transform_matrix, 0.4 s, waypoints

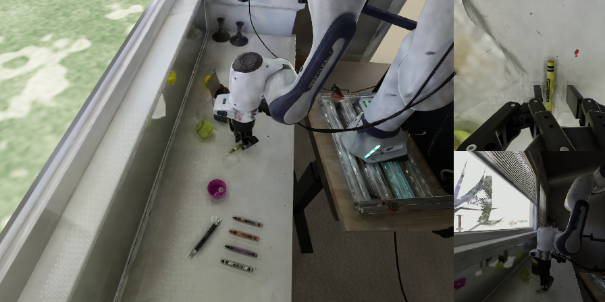R 441 -6 25, 0 0 -100, -52 85 0, 35. Camera 517 452 721, -3 -52 -85, -100 6 0
matrix: -0.852 -0.523 0.001 0.441 -0.523 0.852 -0.002 -0.006 0.000 -0.002 -1.000 0.025; gripper: 0.035

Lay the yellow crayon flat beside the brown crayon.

matrix: -0.852 -0.524 0.001 0.447 -0.524 0.852 -0.002 -0.006 0.000 -0.002 -1.000 0.015; gripper: 0.016
